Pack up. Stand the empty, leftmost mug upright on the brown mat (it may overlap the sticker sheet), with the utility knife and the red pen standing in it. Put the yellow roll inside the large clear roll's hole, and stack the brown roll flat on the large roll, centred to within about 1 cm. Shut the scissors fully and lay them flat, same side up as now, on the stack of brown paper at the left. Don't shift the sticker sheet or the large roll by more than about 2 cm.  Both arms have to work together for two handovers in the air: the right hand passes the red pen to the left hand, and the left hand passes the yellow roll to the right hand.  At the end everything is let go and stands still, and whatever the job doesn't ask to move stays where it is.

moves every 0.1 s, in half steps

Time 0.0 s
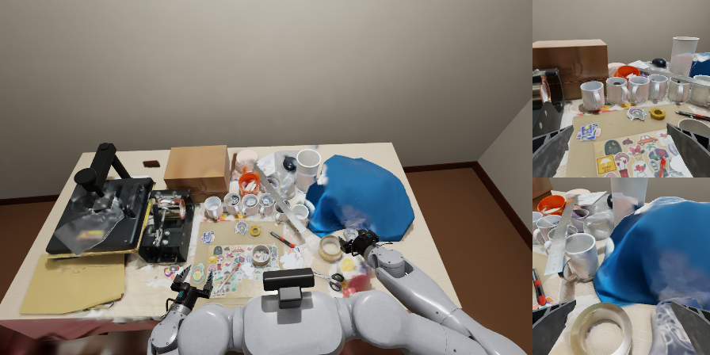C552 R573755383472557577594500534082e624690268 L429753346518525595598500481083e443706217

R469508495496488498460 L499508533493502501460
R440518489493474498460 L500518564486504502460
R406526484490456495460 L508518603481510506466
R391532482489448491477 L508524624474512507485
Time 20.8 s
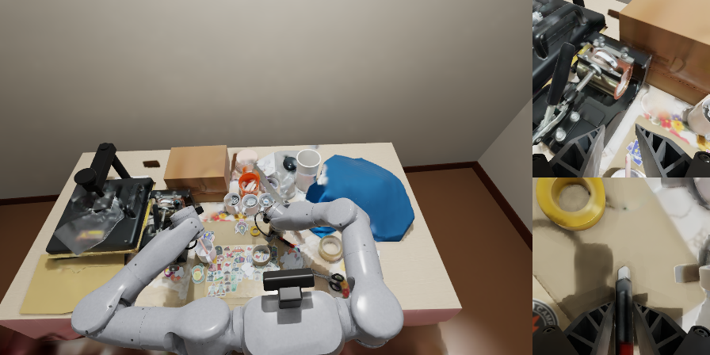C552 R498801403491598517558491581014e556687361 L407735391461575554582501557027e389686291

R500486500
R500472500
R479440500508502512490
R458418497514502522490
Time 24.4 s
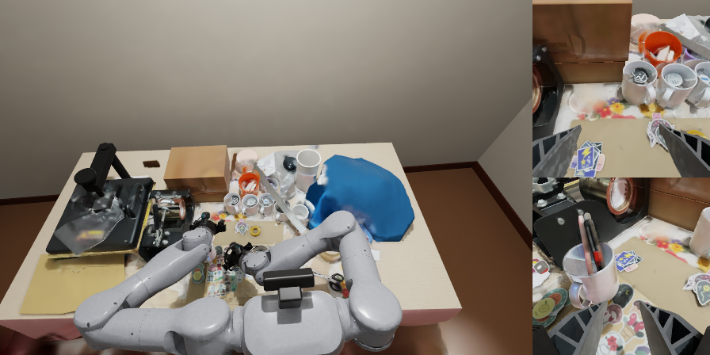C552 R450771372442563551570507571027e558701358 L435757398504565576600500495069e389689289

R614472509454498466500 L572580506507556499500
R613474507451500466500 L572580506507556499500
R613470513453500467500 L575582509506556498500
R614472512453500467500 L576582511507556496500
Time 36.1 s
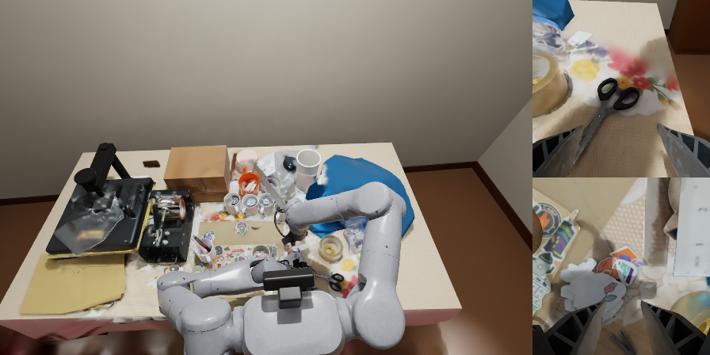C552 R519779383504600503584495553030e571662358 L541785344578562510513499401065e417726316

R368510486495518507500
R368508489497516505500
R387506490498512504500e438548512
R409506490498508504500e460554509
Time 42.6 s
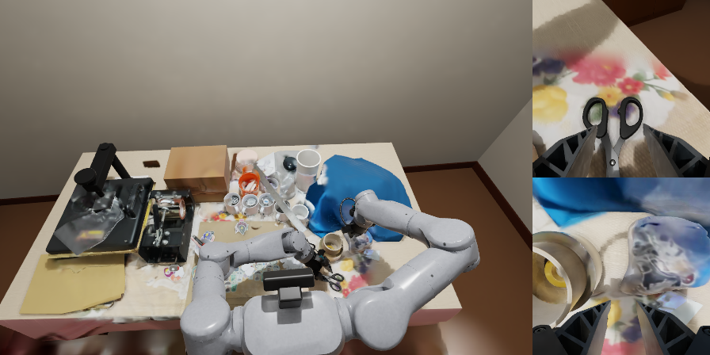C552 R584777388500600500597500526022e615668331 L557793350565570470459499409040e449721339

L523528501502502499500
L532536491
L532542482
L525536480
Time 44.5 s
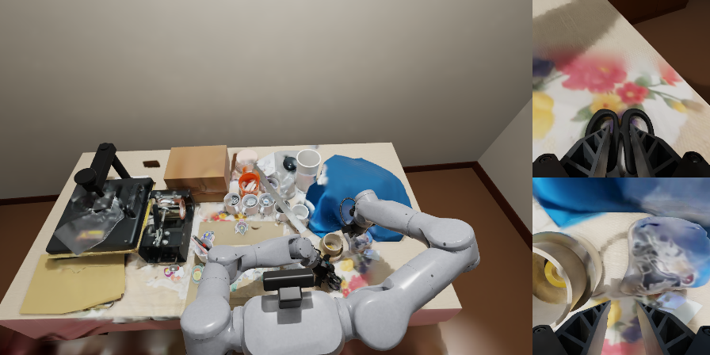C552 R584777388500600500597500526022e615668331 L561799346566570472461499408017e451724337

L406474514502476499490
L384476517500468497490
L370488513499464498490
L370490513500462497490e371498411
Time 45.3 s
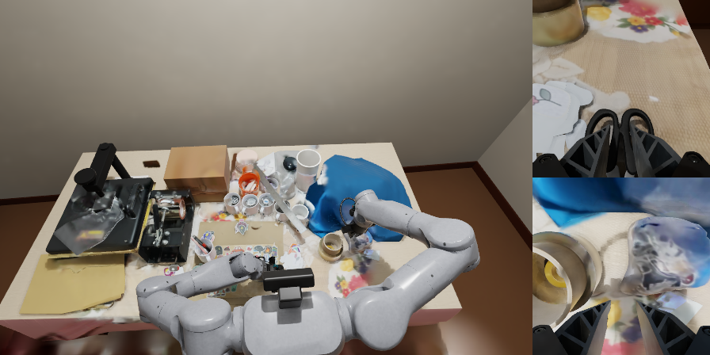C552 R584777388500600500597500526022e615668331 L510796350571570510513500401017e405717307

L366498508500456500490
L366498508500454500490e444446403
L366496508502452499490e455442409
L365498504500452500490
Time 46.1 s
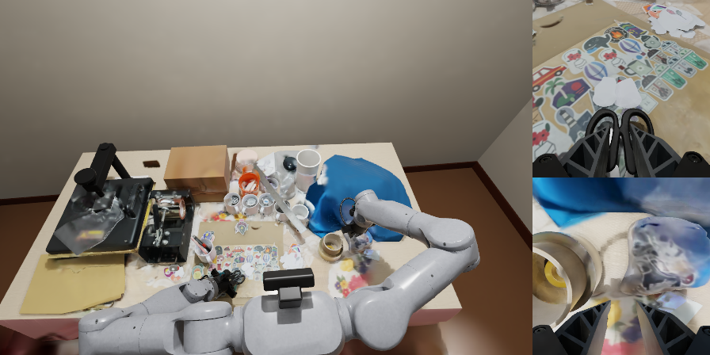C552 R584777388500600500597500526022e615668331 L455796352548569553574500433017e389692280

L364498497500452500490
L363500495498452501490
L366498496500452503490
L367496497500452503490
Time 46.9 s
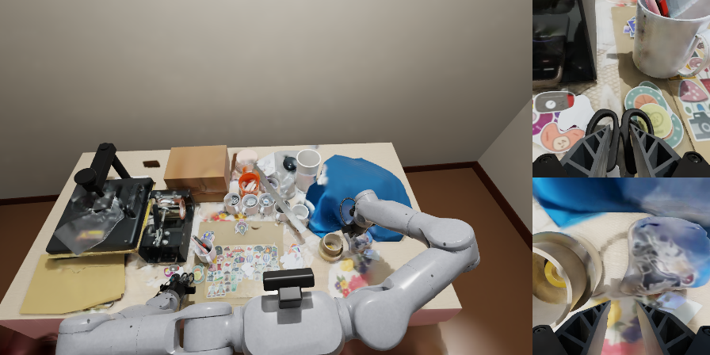C552 R584777388500600500597500526022e615668331 L403795350505570571600499494017e388677275

L366490506503456503490
L368490507501456502490e499490511
L368486510501458502490e501492513
L368486510503460503490
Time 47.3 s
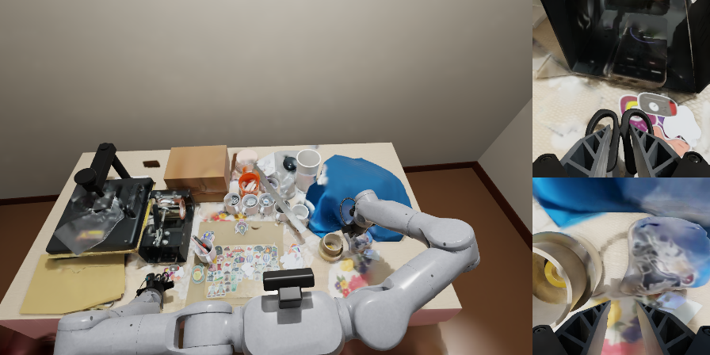C552 R584777388500600500597500526022e615668331 L372794349478571567595500531017e388676276

L367486513503460503490
L369486517504462502490
L369484524506464500490
L368484523504462502490
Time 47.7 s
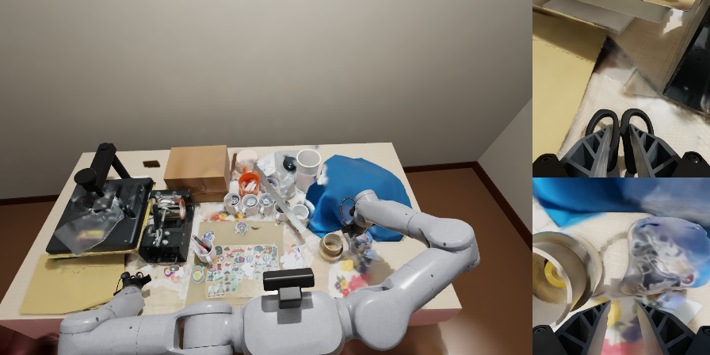C552 R584777388500600500597500526022e615668331 L344794349460572557583501556017e388680277

L368484525505464503490
L368484525507466502490
L367488524506468500490
L367490524506470500490
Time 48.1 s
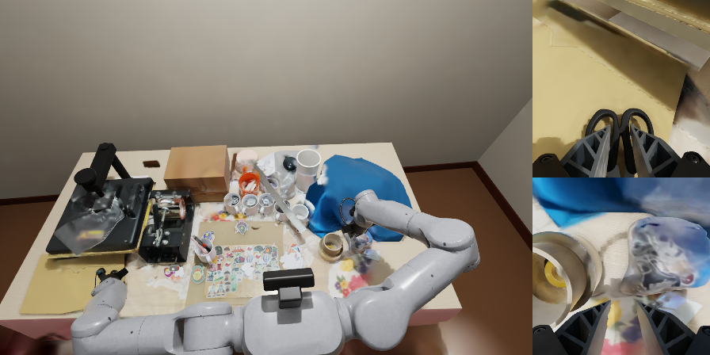C552 R584777388500600500597500526022e615668331 L317793350447572546567502574017e389691280

L391500524507474502490
L413508523507478502490e531598553
L456520520506488500490e528576544
L485526510509490498490
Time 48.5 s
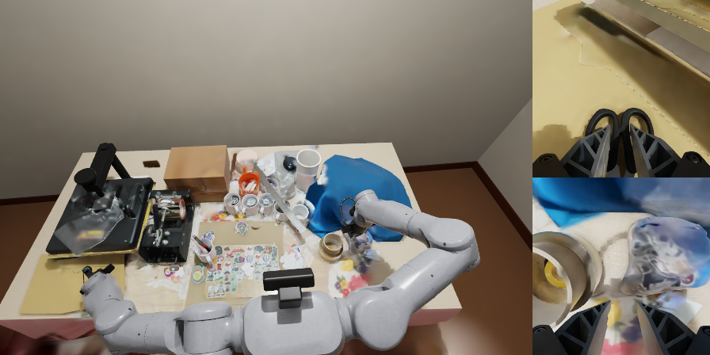C552 R584777388500600500597500526022e615668331 L302796352441570540558502581017e393707288

L501516510504498499514
L502504509503500500506
L504502507
L501498504
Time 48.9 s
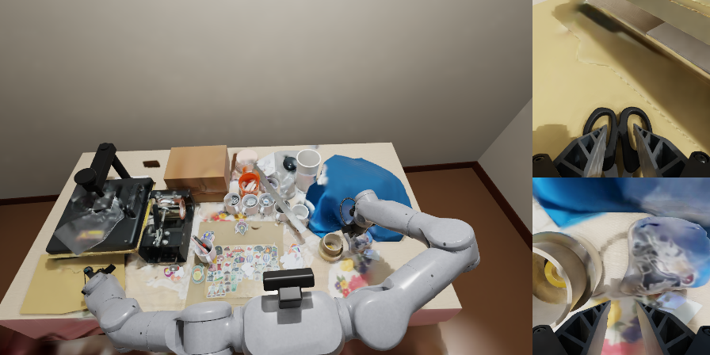C552 R584777388500600500597500526022e615668331 L302798353441570541558501582023e394707289

L516480494
L532462482
L536450474
L539450474
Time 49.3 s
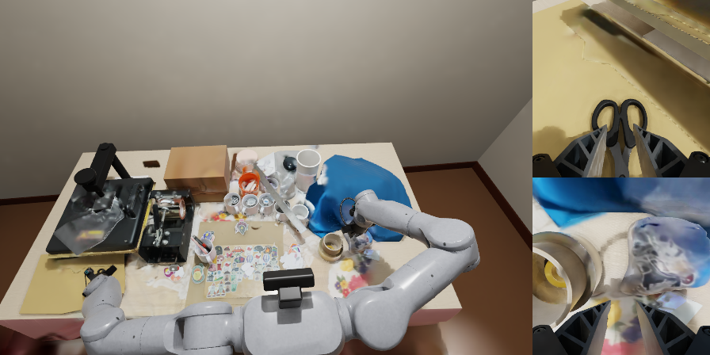C552 R584777388500600500597500526022e615668331 L308792349441570541557500582023e390698281

L523468487
L506488498
hold
L500498503
L500498503
L500496503
L498496504
L498496504
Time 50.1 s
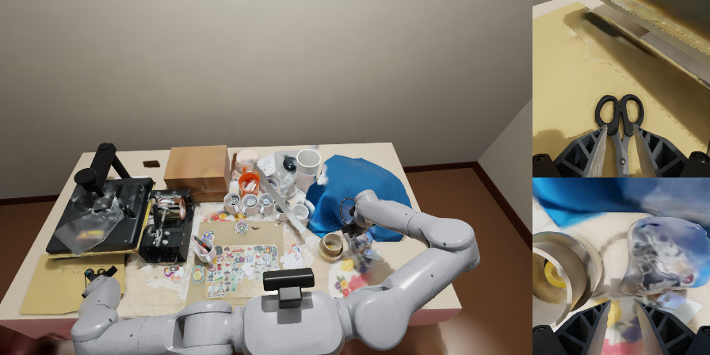C552 R584777388500600500597500526022e615668331 L310789347441570541558501582023e389691279

L500498503
hold
hold
hold
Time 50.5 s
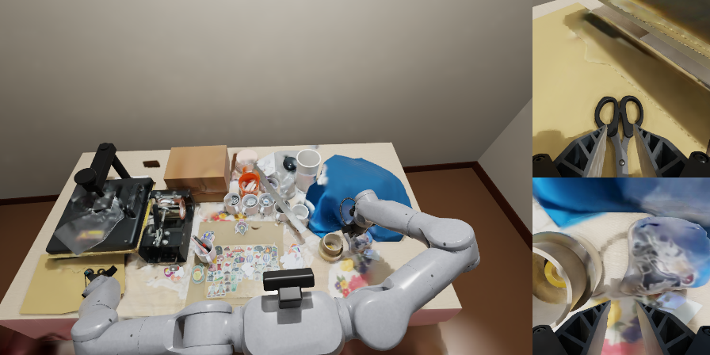C552 R584777388500600500597500526022e615668331 L310789348441570541558501582023e389691279

hold
hold
hold
hold
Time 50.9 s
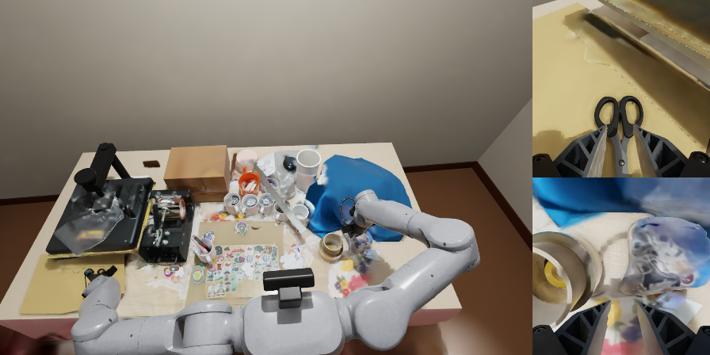C552 R584777388500600500597500526022e615668331 L310788348441570541558501582023e389691279

hold
hold
hold
hold
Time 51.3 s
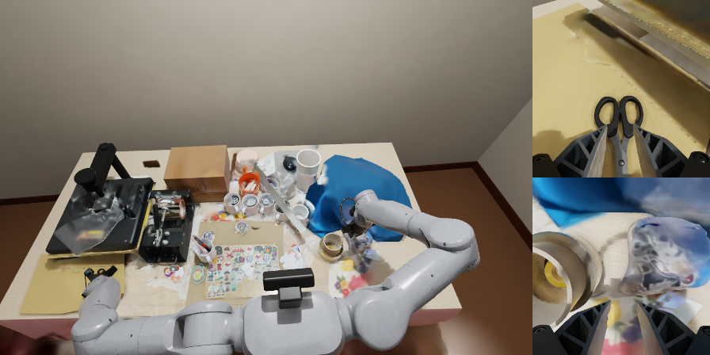C552 R584777388500600500597500526022e615668331 L310788348441570541558501582023e389691279

done
